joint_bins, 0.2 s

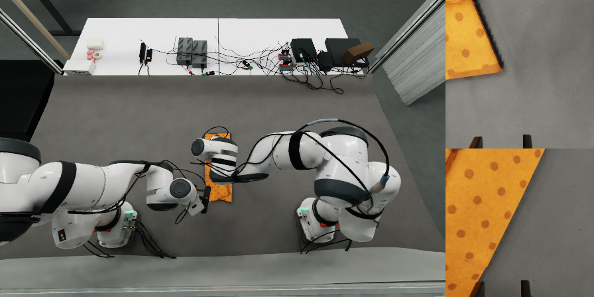R joints 68 26 -3 -111 -18 117 50, 269 -63 104, 15 -40 -91, 44 -79 42, 30. L joints -70 0 -11 -156 1 156 17, 60 130 84, 0 0 -100, -99 17 0, 33. Camera -63 -5 1060, 39 -2 -92, -2 -100 2

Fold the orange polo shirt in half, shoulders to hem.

125 100 136 82 124 175 94 85 128 129 128 127 127 133 126 97
